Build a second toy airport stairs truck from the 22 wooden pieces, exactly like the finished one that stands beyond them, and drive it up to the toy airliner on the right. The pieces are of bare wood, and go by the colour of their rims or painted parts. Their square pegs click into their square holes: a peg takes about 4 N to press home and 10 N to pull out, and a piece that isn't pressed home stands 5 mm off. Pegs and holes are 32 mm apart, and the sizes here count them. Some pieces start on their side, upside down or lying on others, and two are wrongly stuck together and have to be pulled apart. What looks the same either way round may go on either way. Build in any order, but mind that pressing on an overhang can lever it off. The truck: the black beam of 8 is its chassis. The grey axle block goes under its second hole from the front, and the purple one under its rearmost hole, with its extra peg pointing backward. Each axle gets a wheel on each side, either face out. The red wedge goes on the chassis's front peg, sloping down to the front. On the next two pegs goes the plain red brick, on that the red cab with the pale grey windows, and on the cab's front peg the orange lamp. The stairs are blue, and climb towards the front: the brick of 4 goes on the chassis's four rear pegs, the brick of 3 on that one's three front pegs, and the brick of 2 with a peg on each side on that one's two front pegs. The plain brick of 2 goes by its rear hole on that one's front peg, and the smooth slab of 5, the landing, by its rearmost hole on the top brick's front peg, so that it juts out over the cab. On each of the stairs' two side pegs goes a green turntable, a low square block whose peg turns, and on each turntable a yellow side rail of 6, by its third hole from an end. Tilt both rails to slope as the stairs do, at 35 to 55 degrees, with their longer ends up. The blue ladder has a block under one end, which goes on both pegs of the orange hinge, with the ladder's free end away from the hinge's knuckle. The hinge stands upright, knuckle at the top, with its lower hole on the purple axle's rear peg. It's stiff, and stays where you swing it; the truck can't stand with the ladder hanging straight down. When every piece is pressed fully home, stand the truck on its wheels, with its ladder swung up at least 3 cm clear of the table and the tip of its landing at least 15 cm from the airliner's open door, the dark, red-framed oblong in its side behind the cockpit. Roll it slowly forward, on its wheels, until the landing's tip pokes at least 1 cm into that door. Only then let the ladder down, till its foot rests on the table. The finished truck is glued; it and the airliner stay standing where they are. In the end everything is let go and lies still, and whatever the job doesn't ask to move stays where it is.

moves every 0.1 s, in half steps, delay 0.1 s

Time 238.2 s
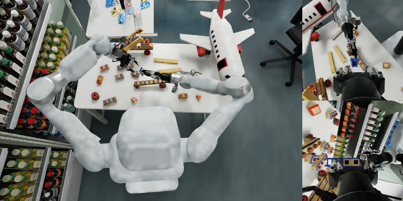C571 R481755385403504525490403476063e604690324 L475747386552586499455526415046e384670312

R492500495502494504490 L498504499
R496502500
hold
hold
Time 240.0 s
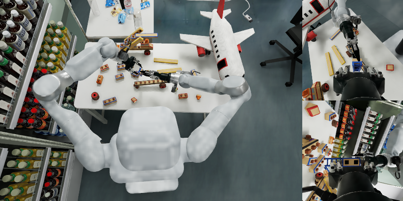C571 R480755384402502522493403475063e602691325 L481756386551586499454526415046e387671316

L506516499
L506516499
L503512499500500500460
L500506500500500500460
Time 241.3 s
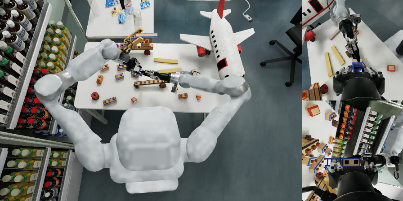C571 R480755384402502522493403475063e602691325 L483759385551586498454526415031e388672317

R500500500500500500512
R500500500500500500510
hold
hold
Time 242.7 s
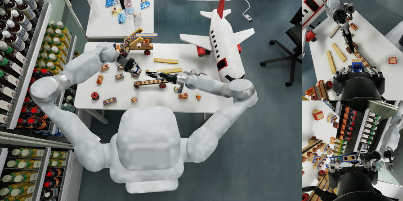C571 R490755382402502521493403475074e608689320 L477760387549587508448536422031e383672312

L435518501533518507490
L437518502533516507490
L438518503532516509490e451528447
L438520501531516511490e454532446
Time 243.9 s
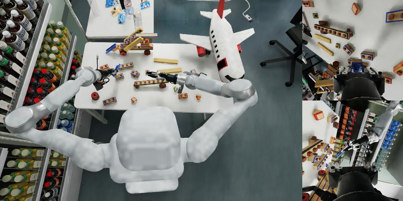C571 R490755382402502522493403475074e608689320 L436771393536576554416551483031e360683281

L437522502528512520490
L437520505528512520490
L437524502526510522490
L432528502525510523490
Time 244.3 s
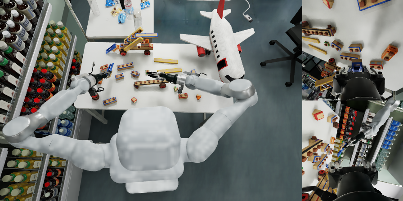C571 R490755382402502522493403475074e608689320 L421775395529567568407537503031e357689271

L435528501524510525490
L431530503526506526490
L440530502523506524490
L449532498518506521490
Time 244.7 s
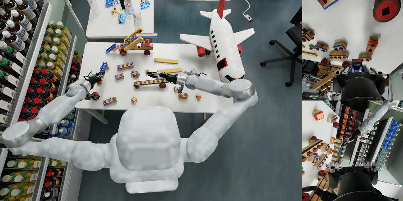C571 R490755382402502522493403475074e608689320 L408779396522558579403517514031e356691266

L457524501514504519490
L471528498509502513490
L482528498506500509490e501514503
L489528498505500508490e501514506
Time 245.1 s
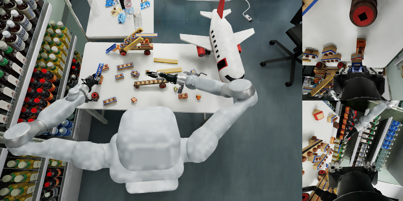C571 R490755382402502522493403475074e608689320 L402784396518553583402506517031e355693266

L493520500
L494516501502502504490
L494514501504502505490
L494518498504502505490
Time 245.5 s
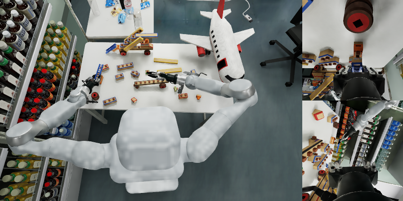C571 R490755382402502522493403475074e608689320 L401787397517551584402503518031e356694267

L492518497
L494512498501500503490
L498506499
hold
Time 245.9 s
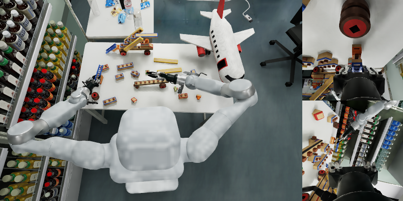C571 R490755382402502522493403475074e608689320 L400789396516550585402501518031e356695268

hold
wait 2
L500506500
L501512498501502503490
L499514497
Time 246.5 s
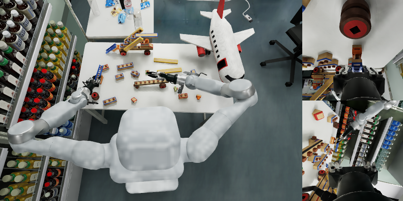C571 R490755382402502522493403475074e608689320 L401790396517550585402500519031e356695269

L497512498
L497510501
L499510502
L500508500
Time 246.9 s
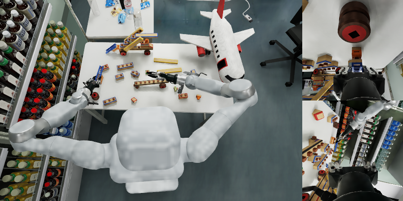C571 R490755382402502522493403475074e608689320 L400792396517550585402499519031e356695270

L498504499
hold
hold
L499510497
L499518494
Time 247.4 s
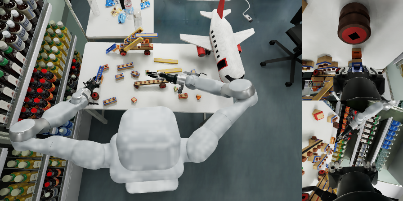C571 R490755382402502521493403475074e608689320 L400793396517550585402500519031e356695270

L499522490497500505490
L499528487495500511490
L499526487497500508490
L499522487499500502490
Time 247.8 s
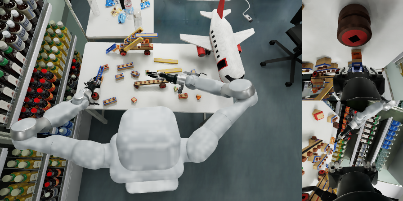C571 R490755382402502521493403475074e608689320 L401794397515549586402496519031e357696272

L499520487497500491490
L497520486493500481490
L496518488490500489490
L498520489489500498490
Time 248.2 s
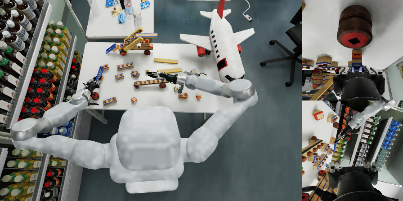C571 R490755382402502521493403475074e608689320 L400794396518548586402503519031e357696271

L500522486492500505490
L499524483495500511490
L499524483496500509490
L498524484
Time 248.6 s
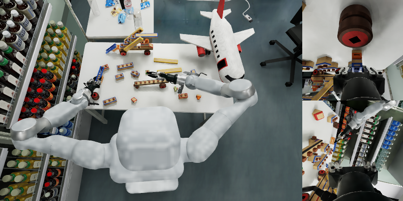C571 R490755382402502521493403475074e608689320 L401794396516549585402500519031e357696272

L497506493497500501490
L499490502500500500490
L500492500
L500494500
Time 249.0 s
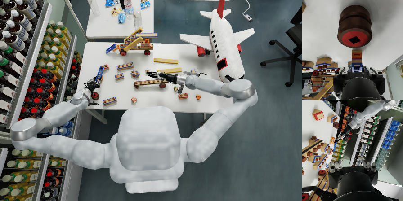C571 R490755382402502521493403475074e608689320 L400794396516550585402500519031e357696271

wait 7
L500502500
L500504500
L500504500500500500514
L500502500500500500511
L500502500500500500510
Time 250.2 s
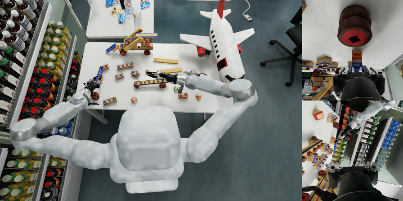C571 R490755382402502521493403475074e608689320 L400794396516550585402500519039e357696271

hold
hold
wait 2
L498494489
L495488478
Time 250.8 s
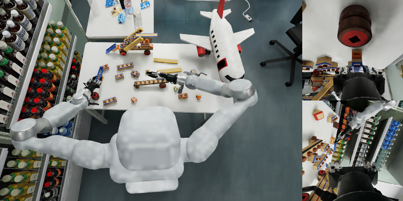C571 R490755382402502521493403475074e608689320 L400794396516550585402500519041e356696269

L491476459
L492466445
R493502500484500495474 L497476465
R486504500469498492474 L505488489
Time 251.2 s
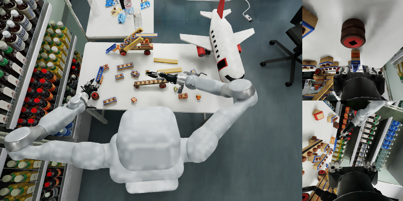C571 R490756382402505522491402480066e608688320 L398789387516550585402500518041e355695260

R477500499465498492482 L504496500
R473506497465498492500
R468504494465498492500
R467506496466500490500
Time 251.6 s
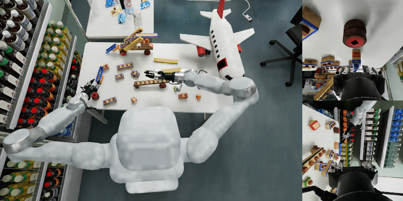C571 R486757382403516519485401506048e606684321 L399789387516550585402500519041e355695259

R464504493466500490500e485484512
R464506493464500489500e482486513
R466508497466502490500
R468512498466502490500
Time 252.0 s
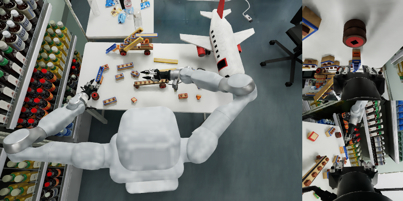C571 R479759382405528515478408532048e603681324 L399789387516550585402500519041e355695259

R482524498467504488500
R498530503468506487500
R509530504465508487500
R514528504467508488500e496500502
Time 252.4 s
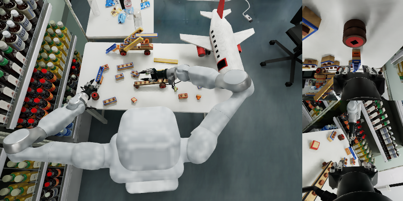C571 R478764381408539510473421556048e599677327 L399789387516550585402500519041e355695259

R520526506468508487500e504504498
R522522507468510487500
R523520508469512485500
R522522507469512485500
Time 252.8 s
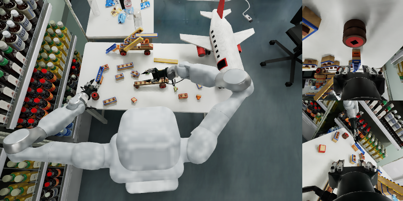C571 R483770381413550506471440575048e598677327 L399789387516550585402500519041e355695259

R523522505469512485500e500504500
R525524506469514485500e503508499
R521520509471516486500
R522524507472516484500
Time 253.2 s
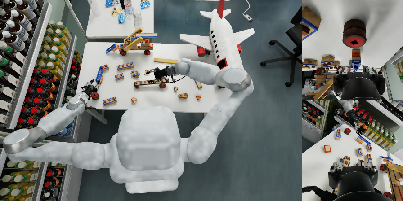C571 R487774382419558502473460587048e597676327 L399789387516550585402500519041e355695259

R518524505472516484500
R518526505470516483500
R514528504471516482500
R508528505475516484500
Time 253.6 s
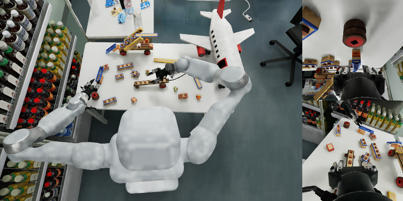C571 R491779382426567497481483597048e594675329 L399789387516550585402500519041e355695259

R503518502485510490500e490508508
R496516502493506493500e494512506
R490514501495504497500
R486514500495504497500
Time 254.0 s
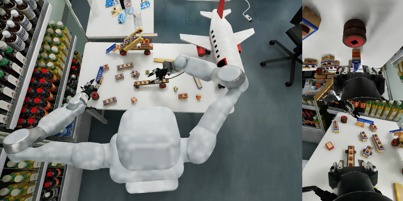C571 R491783383431572495487494599048e592676331 L399789387516550585402500519041e355695259

R487514499495504497500
R487510499495504497500
R488512500495504497500
R488512500495502497500
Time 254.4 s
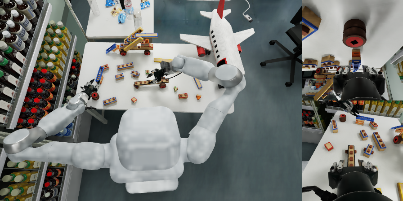C571 R490785382433574495490498599048e590676333 L399789387516550585402500519041e355695259

R493508500
R496502500
hold
hold
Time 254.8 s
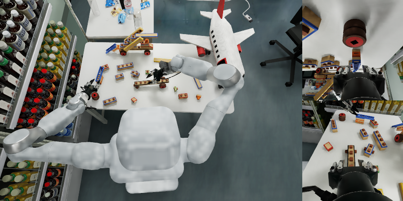C571 R489787382433574494490500600048e588677334 L399789387516550585402500519041e355695259

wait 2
R484514499
R474528500
R482522498
R486518500
R483518504
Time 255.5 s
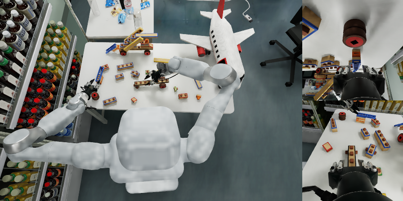C571 R485791382434574494490500600048e585679336 L399789387516550585402500519041e355695259

R481520497
R486516500
R487512501
R489510502
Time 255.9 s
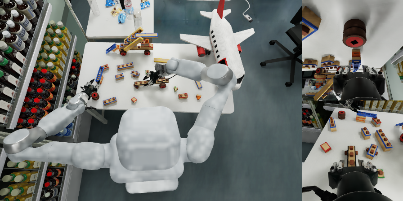C571 R482794382434574494490500600048e583682337 L399789387516550585402500519041e355695259

R490510501
R490512501e499516502
R490510501e499516502
R494506501500502500460
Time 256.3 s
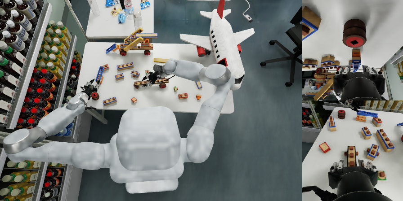C571 R480796381433574493490500600048e582684338 L399789387516550585402500519041e355695259

R501502503500502500460
R500500500500500500463
R500500500500500500470
R500500500500500500470
